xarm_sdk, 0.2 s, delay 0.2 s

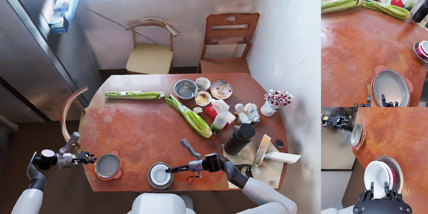R 289 -58 106, 3 82 -57, 38 -54 -75, 26. L 388 381 93, 23 -65 -73, -74 -60 30, 27. Camera 53 -20 1241, 49 -1 -87, -5 -100 -2
right.set_servo_cartesian([288.9, -57.5, 105.8, -127.1, -19.0, 11.6])
right.set_gripper_position(309)
left.set_servo_cartesian([388.2, 381.2, 93.3, 157.3, -37.9, -36.4])
left.set_gripper_position(324)

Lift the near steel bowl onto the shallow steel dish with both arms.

right.set_servo_cartesian([274.0, -98.3, 74.7, -126.6, -5.1, -3.2])
right.set_gripper_position(317)
left.set_servo_cartesian([388.2, 381.2, 93.2, 157.3, -37.9, -36.4])
left.set_gripper_position(327)
